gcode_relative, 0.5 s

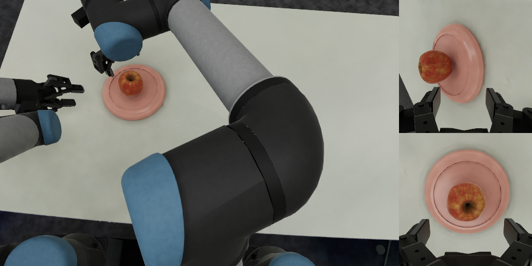R 509 172 169, -1 0 -100, 77 -63 0, 85. L 427 309 114, 37 -65 -67, -34 58 -75, 52. Camera 41 -49 890, 36 1 -93, 6 -100 2

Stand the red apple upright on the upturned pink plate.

T1 G91 G1 X-0.3 Y-0.1 Z-0.2 A0.0 B0.0 C0.0 S84.8
T2 G91 G1 X0.0 Y0.0 Z0.0 A0.0 B0.0 C0.0 S52.5
